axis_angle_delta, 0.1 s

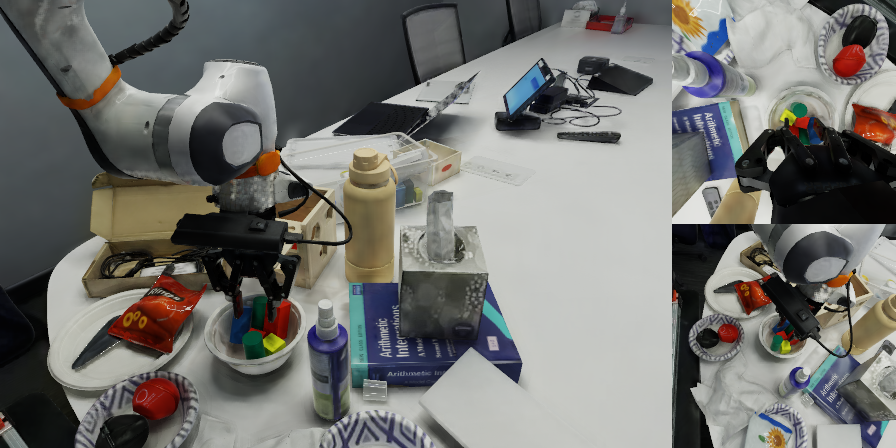R 376 75 95, -16 -8 -98, -47 88 0, 48. Camera 69 -349 558, 65 55 -53, 63 -78 -4

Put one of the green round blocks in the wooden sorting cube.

position: -1.0 -0.5 -1.9; rotation: -0.05 -0.01 -1.00 0.3
